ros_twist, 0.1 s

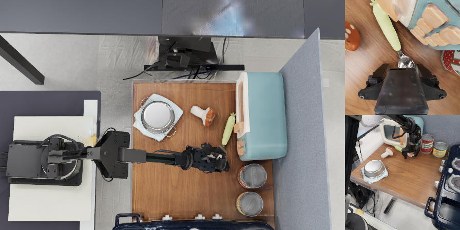R 428 33 18, 19 21 -96, 73 -68 0, 50. Camera 299 -81 1288, 0 18 -98, 100 4 1

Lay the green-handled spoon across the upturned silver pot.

twist: {linear: {x: -0.051, y: 0.018, z: -0.001}, angular: {x: -0.05, y: 0.05, z: 0.23}}
gripper: {position: 0.051}
